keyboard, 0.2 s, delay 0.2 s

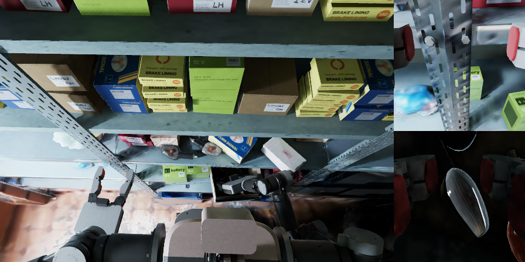R 129 1365 275, -26 94 23, 93 19 31, 54. L -345 1032 257, 9 30 95, 99 5 -11, 106. Camera 1397, -1 92 39, 100 1 0

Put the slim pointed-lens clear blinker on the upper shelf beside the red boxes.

R> d2 z2
